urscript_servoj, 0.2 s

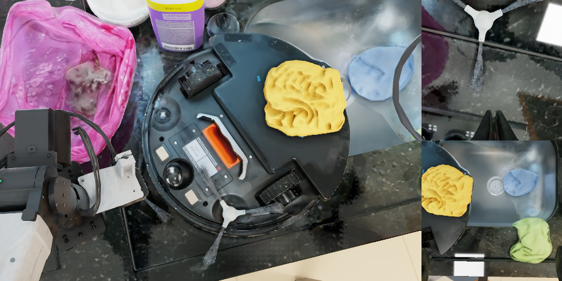R joints -12 78 97 -83 -7 -12, 279 -288 303, 45 3 -89, 3 -100 -1, 98. L joints -9 89 64 -61 1 68, 273 201 93, 5 -3 -100, -97 -22 -4, 4. Camera 163 40 790, 23 -6 -97, -23 -97 0
servoj([-0.2059, 1.3530, 1.6969, -1.4539, -0.1136, -0.2023]) # right
rq_move(0) # right
servoj([-0.1639, 1.5616, 1.1131, -1.0704, 0.0201, 1.1857]) # left
rq_move(245) # left

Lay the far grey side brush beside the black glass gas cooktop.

servoj([-0.1803, 1.5707, 1.0508, -0.9256, 0.0962, 1.2035]) # left
rq_move(178) # left
